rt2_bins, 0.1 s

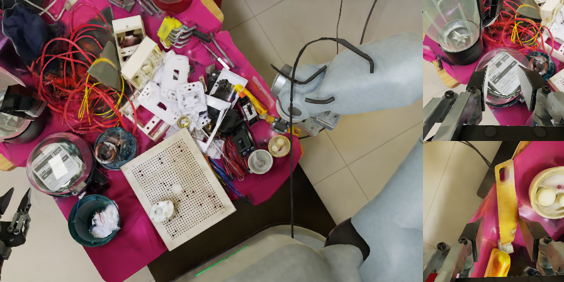R 279 -309 28, 0 0 -100, -52 86 0, 42. L 395 266 242, 65 -40 -64, -53 -85 0, 33. Camera 194 -57 1060, 12 -7 -99, -50 -87 0

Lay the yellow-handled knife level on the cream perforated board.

0 128 128 128 128 128 128 152 128 128 128 128 128 128 171
